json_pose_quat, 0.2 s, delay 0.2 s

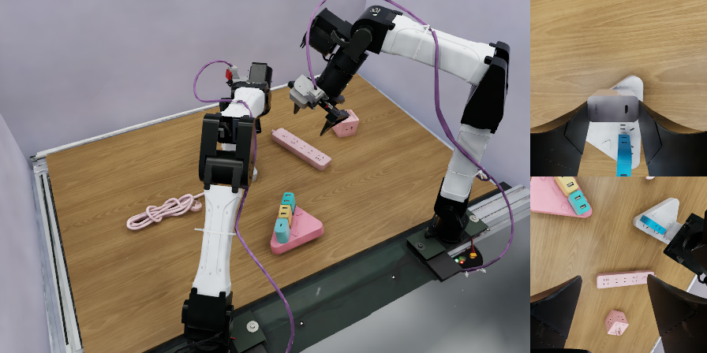R 281 -67 257, 7 53 -84, 88 36 30, 76. L 507 30 90, 69 12 -71, -6 -97 -23, 52. Camera -342 371 837, 62 -33 -71, -46 -89 1
{"right": {"position": [0.281, -0.067, 0.257], "rotation": [0.115, -0.505, -0.816, -0.255], "gripper": 0.076}, "left": {"position": [0.507, 0.030, 0.090], "rotation": [0.094, -0.922, 0.070, -0.370], "gripper": 0.052}}

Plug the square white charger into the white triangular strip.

{"right": {"rotation": [0.114, -0.505, -0.816, -0.255]}, "left": {"position": [0.494, 0.041, 0.062], "rotation": [0.112, -0.932, 0.081, -0.334], "gripper": 0.039}}
